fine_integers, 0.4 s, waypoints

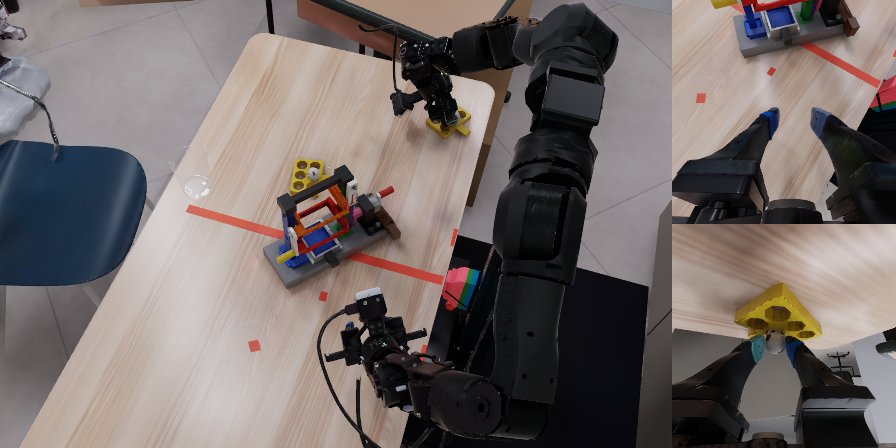R 161 -386 31, -47 -19 -86, 39 -92 -1, 24. L 196 175 94, 42 -64 -64, -84 -55 0, 35. Camera 99 646 1151, 16 -52 -84, -95 -30 0
16146,-38555,3105,28887,5838,-7811,2441,19605,17545,9351,22283,-12007,10356,3542

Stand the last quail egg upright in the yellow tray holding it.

16224,-38441,3069,28873,5938,-7837,3628,19584,17537,9341,22272,-12010,10344,3588
